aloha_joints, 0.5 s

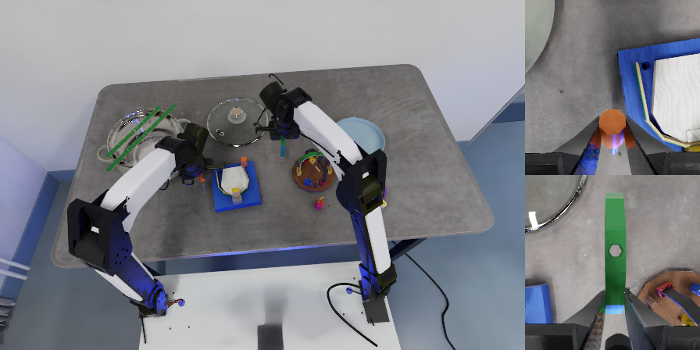R joints 30 124 122 -69 11 29, 448 -91 143, 33 -2 -94, -2 -100 2, 13. L joints -24 96 76 -51 -7 -21, 351 170 112, 31 -2 -95, -3 -100 1, 18. Camera -118 -3 891, 50 -2 -87, -7 -100 -2
[-0.427, 1.683, 1.329, -0.885, -0.125, -0.360, 0.20, 0.517, 2.167, 2.136, -1.213, 0.186, 0.503, 0.15]

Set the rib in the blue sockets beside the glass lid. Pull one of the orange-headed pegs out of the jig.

[-0.339, 1.840, 1.437, -1.152, -0.003, -0.303, 0.00, 0.511, 2.182, 1.984, -1.017, 0.160, 0.453, 0.00]
